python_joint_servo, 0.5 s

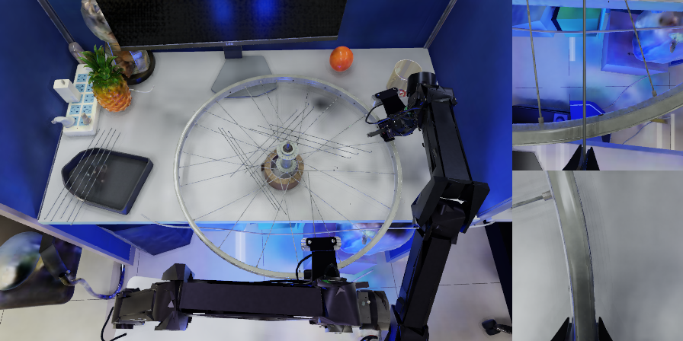R joints -3 136 125 -63 -9 -28, 530 -303 53, 25 13 -96, 45 -89 -1, 13. L joints -87 126 118 -80 -27 -93, 115 -123 117, 42 0 -91, 14 -99 6, 1. Camera 12 -14 886, 40 7 -91, 11 -99 -2
right.servo_j([-0.052, 2.372, 2.182, -1.092, -0.164, -0.494])
right.gripper.move(0.013)
left.servo_j([-1.511, 2.203, 2.057, -1.396, -0.470, -1.629])
left.gripper.move(0.001)

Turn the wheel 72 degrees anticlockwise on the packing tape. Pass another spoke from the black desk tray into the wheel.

right.gripper.move(0.000)
left.servo_j([-1.385, 2.240, 2.068, -1.350, -0.512, -1.456])
left.gripper.move(0.000)
